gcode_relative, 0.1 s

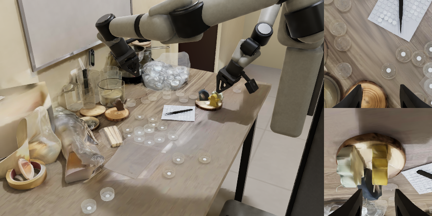R 246 -100 90, 42 -7 -91, 17 98 0, 31. L 510 91 181, -28 -37 -88, -77 63 -1, 36. Camera -43 956 611, 40 -77 -49, -89 -46 0

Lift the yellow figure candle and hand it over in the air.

T1 G91 G1 X0.0 Y0.0 Z0.0 A0.0 B0.0 C0.0 S31.0
T2 G91 G1 X-0.8 Y-1.8 Z2.4 A-1.1 B0.3 C-0.2 S37.3
